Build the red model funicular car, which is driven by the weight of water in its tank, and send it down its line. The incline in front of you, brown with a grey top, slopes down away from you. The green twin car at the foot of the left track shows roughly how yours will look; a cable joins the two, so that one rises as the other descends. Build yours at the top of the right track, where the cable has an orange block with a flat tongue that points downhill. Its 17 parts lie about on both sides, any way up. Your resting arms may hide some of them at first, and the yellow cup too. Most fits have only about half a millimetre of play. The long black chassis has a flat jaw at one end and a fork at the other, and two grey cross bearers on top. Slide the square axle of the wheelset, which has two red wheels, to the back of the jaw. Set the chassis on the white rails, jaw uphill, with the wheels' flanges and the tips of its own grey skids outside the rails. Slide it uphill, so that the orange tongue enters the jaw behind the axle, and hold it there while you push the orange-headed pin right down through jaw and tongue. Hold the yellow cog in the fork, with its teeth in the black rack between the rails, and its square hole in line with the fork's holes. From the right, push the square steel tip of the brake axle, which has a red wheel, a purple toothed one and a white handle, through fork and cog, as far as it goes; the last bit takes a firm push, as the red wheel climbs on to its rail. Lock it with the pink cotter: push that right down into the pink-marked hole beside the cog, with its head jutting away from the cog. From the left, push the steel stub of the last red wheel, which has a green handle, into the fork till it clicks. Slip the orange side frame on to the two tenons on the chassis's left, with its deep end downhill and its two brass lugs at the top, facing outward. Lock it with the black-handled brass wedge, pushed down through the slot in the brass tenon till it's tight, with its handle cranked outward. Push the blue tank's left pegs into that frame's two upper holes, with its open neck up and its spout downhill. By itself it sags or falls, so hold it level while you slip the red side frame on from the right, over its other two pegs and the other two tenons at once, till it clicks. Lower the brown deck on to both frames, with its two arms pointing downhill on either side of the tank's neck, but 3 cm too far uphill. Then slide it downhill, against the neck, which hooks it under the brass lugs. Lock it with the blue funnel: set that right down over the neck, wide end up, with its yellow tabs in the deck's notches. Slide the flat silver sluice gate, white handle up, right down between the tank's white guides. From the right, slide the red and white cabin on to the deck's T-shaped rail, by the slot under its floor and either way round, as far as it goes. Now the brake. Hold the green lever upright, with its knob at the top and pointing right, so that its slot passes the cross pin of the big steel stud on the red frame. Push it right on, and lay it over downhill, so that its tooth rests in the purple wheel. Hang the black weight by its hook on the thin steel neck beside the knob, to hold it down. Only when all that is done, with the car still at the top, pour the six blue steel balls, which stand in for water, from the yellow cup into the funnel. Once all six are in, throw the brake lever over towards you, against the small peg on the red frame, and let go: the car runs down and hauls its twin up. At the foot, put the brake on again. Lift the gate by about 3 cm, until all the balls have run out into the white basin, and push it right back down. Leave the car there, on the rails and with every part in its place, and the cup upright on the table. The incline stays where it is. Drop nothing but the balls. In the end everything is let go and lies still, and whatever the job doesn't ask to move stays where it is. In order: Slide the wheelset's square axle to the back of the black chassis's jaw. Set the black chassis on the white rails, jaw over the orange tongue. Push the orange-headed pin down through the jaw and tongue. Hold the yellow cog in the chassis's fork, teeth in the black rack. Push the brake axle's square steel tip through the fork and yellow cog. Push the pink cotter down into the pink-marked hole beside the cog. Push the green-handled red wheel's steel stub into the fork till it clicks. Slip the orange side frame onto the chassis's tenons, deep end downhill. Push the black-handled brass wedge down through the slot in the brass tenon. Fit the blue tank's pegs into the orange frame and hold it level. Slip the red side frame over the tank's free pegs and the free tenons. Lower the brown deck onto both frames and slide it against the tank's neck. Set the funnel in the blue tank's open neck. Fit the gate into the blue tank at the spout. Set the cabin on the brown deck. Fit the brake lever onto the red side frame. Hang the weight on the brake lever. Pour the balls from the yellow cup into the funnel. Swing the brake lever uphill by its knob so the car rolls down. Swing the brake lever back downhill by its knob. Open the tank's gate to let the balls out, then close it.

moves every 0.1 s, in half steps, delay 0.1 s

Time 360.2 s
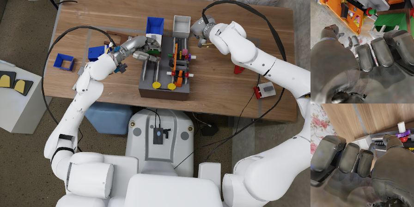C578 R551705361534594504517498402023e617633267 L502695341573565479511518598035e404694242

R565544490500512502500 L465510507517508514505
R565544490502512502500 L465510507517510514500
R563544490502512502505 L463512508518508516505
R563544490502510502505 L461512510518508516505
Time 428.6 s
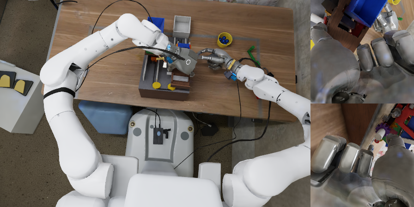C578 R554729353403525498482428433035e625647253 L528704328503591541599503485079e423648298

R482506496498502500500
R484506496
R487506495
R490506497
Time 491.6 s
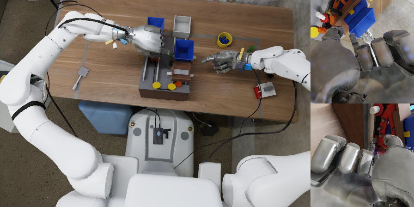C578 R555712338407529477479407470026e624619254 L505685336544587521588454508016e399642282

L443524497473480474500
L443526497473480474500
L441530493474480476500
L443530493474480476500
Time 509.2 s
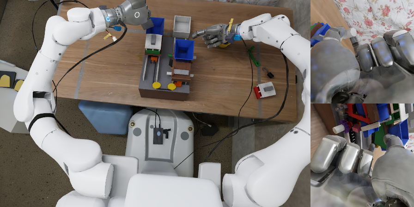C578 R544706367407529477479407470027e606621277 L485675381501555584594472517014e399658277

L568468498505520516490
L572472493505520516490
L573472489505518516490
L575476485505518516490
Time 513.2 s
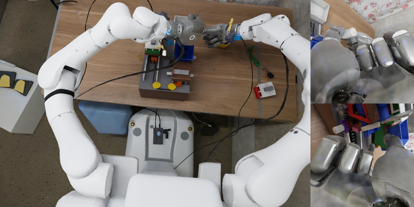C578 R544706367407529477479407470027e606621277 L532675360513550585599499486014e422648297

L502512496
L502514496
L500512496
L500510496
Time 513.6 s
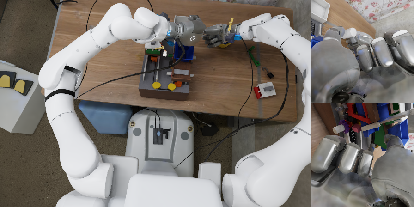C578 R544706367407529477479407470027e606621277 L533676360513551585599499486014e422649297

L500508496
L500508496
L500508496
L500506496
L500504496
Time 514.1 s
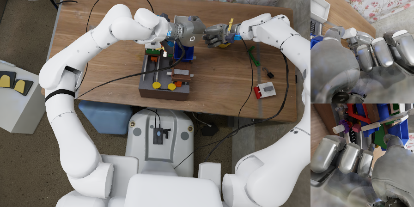C578 R544706367407529477479407470027e606621277 L533677360512551585599500486014e422649297

hold
hold
L500508498
L500514498500500498490
L498520498
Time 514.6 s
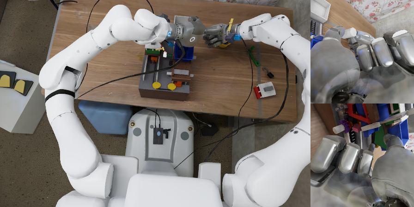C578 R544706367407529477479407470027e606621277 L533677360513551585599500486014e422650297

L498518498
L500516498500500498490
L500514498
L500514500
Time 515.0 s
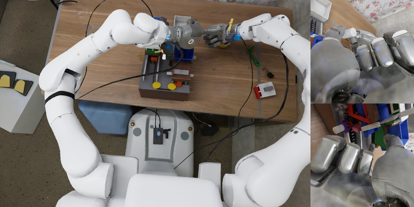C578 R544706367407529477479407470027e606621277 L532681360513551585599499486014e420652296

L500512500
L500514500
L500514500
L500512500
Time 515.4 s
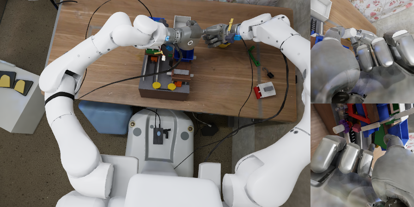C578 R544706367407529477479407470027e606621277 L532682360513550585599498486014e420653295

L500510498
L500510496
L500510496
L500510496
L500510498
L500510498
L500508496
L500508496
L500510498
L500510498
L500508496
L500508496
L500506498
L502502500496502502490
L502498500494504503490
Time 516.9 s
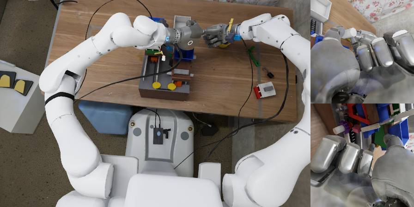C578 R544706367407529477479407470027e606621277 L532683360513550586599498486014e420653295

L502494502494504503490
L502494504
L504496504498500500490
L504498502
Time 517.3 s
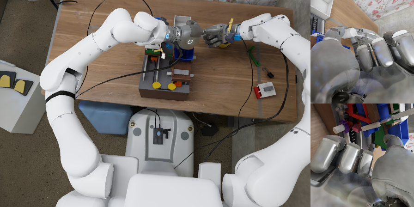C578 R544706367407529477479407470027e606621277 L532684360514553583599499484014e421652296

L502498502
L502498502
L502500500
L502500500
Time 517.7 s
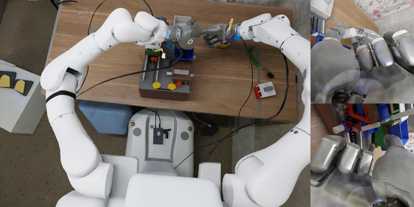C578 R544706367407529477479407470027e606621277 L532685360513554583599499485014e421652296

L502500500
hold
L502496502
L502494502
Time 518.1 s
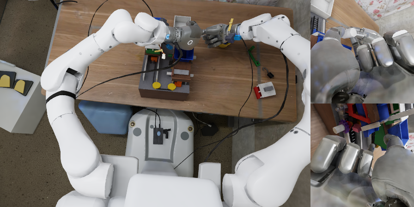C578 R544706367407529477479407470027e606621277 L532685360513554583599499485014e421652296

L502494502
L502494502
L502494502
L502494502
L502494502
L502494502
L502496502
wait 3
L500502502
L500508500
L500512500
L498514500
L498516498
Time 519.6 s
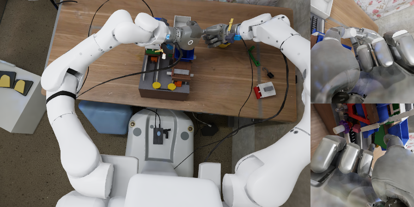C578 R544706367407529477479407470027e606621277 L533685361514553583599499484014e421653296

L498516496
L497516494
L499514494
L499514494
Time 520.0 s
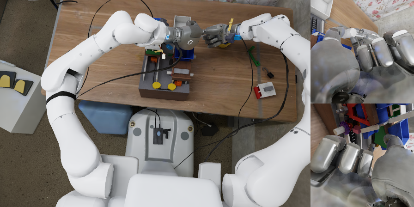C578 R544706367407529477479407470027e606621277 L533686361514553584599498485014e421653296

L499514494
L499514494
L499514494
L499514494
L499512494
L499512492
L499512492
L499512494
L499512494
L499512492
L499508492
L499502494
L499498494
L499494494
L498494500
L499494506
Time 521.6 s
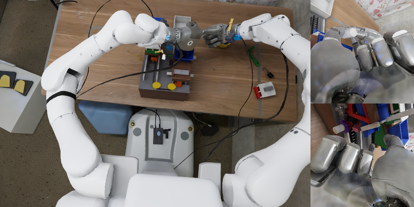C578 R544706367407529477479407470027e606621277 L533686360514554583599499484014e421653296

L502496504
L504496502
L502496500
L500498498
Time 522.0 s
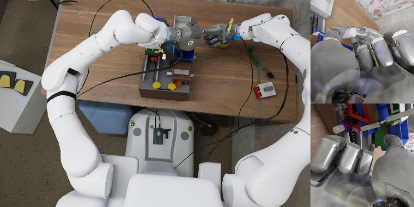C578 R544706367407529477479407470027e606621277 L533687360514554583599499484014e422653296

L498498500
L496500502
L498500504
L499500506
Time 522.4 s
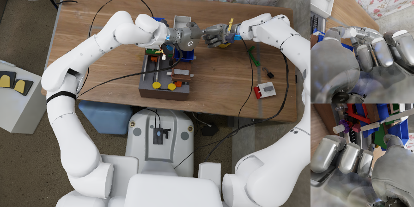C578 R544706367407529477479407470027e606621277 L533687360514554583599499484014e422653296

L500498504
L502498504
L500498502
L498498500
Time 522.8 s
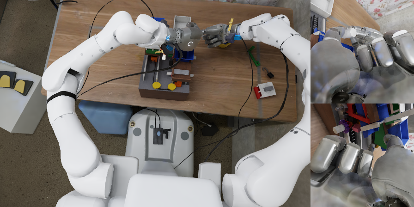C578 R544706367407529477479407470027e606621277 L533688360514554583599499484014e422653296

hold
L498498502
L498498502
L498498502
L498498502
L498498502
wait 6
L500500502
hold
L500502502
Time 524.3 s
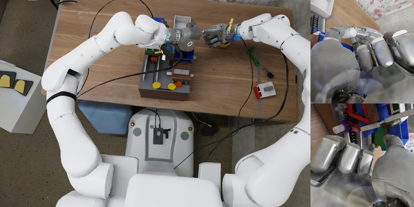C578 R544706367407529477479407470027e606621277 L533688360514554583599499484014e421654296

L500504500
L500504500
L500504500
L500504500
L500504500
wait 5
L500502500502500500520
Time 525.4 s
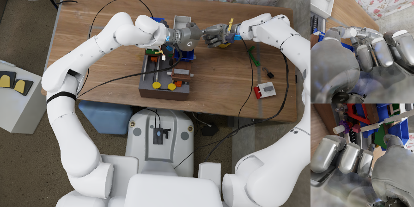C578 R544706367407529477479407470027e606621277 L533688361514553583599499484014e421654296

L500502500502500500520
L500502498500500500513
L500496500
L500494502
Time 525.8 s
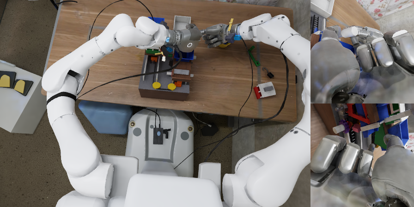C578 R544706367407529477479407470027e606621277 L533689360514554583599499484027e421655295

L500492502
L500492502
L500492502
L500492504
L500492504
L500492502
L500494502
L500494502
L500492504
L500492504
L498494502
L500494502
L500492504
L500492504
L500494504
R524484498 L500494504
R550470495 L500494502
R566460498 L500494504
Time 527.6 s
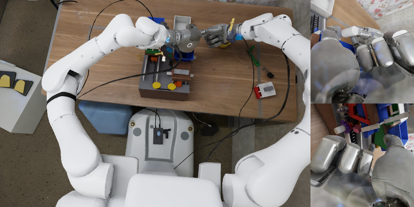C578 R547705366407528476479407470027e607621276 L533689360514554583599499484027e421655295

R566460498 L500492504
R540474498 L500492504
R516490500 L500494504
L500494504
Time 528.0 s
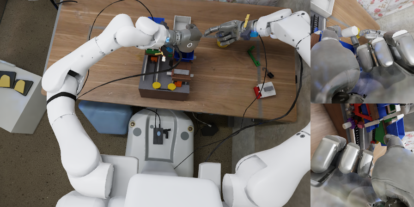C578 R557699366407529477479407470027e610618273 L533689360514554583599499484027e421655295

L500494502
L500492502
L500492504
L500492504
L500494502
L500494502
L500492504
L500492504
L500494502
L500494502
R498500502e498502502 L500492504
R492502503e498506504 L500492504
R483504508504496502500e497510506 L500494504
R473506513506494501500e495516509 L500494504
R467508513508494503500e495522511 L500494502
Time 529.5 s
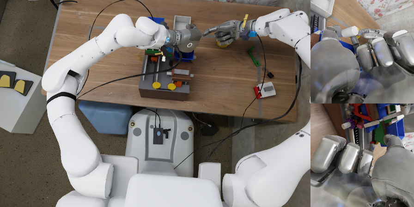C578 R555699366407529476479407468027e610620274 L533689360514554583599499484027e421655295

R458508518510494503500e495528511 L500494502
R452510519513492505500e495534511 L500492504
R444506521515490507500e493540513 L500492504
R442506526517492506500e491544513 L500494504
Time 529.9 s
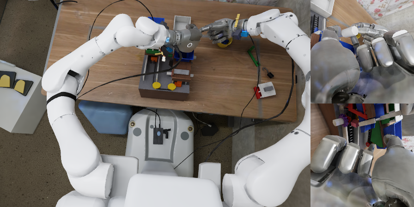C578 R547701369408529473483410460027e608625276 L533689360514554583599499484027e421655295

R440504528517494508500e491548511 L500494504
R438502528519494510500e491554509 L500494502
R441500532521494512500e491560507 L500494502
R447496533521498514500e490562505 L500492504
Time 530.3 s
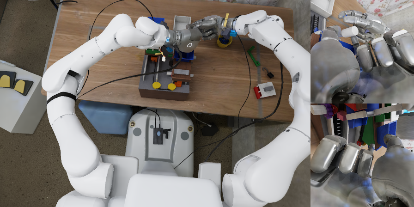C578 R536702375409529472489415448027e607634278 L533689360514554583599499484027e421655295

R455492536521502514500e492566501 L500492504
R465490537523504514500e494568497 L500494502
R474486541526506516500e493570493 L500494504
R490486543526510516500e495572486 L500492504
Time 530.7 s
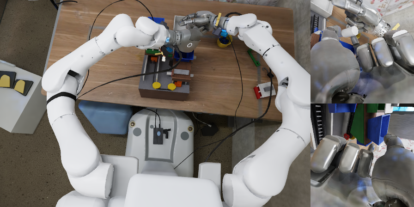C578 R528701382406526476495424435027e606646277 L533689360514554583599499484027e421655295

R510486545524514516500e496574480 L500492502
R530488545524520518500e498574474 L500494502
R550490545524524516500e501574468 L500494504
R574500539521526512500e500574462 L500492504
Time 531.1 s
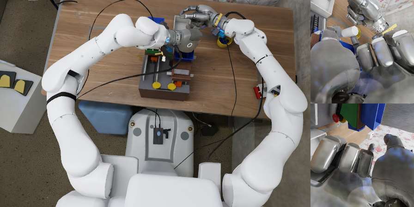C578 R531698390403521490495436423027e605660274 L533689360514554583599499484027e421655295

R596504537521530512500e502572456 L500492502
R622510533521534510500e505570449 L500494504
R641524521519538506500e507566443 L500494504
R662532509516540504500e508564437 L500494502
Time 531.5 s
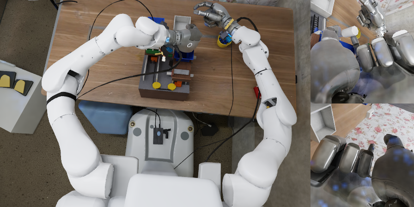C578 R550699397402516512482449416027e606673265 L533689360514554583599499484027e421655295

R678540493514542503500e508560431 L500494502
R693548480512544499500e509556427 L500492504
R703556461508544495500e509550423 L500492504
R712560444507544491500e511544421 L500494504
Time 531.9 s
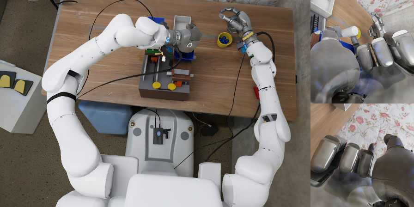C578 R583706396409515539458458419027e607684253 L533689360514554583599499484027e421655295

R718560425505544489500e510538417 L500494504
R716562407503544488500e510532415 L500494502
R713558392500544484500e510526413 L500494502
R707554378498542482500e510520413 L500492504
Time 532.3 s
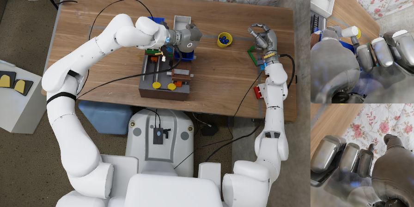C578 R623717381426521564433466434027e609691237 L533689360514554583599499484027e421655295

R698546365498538480500e508514415 L500492504
R686538358496536478500e508510417 L500494502
R675532353494536478500e506504419 L500494502
R661522352494532478500e507500423 L500492504
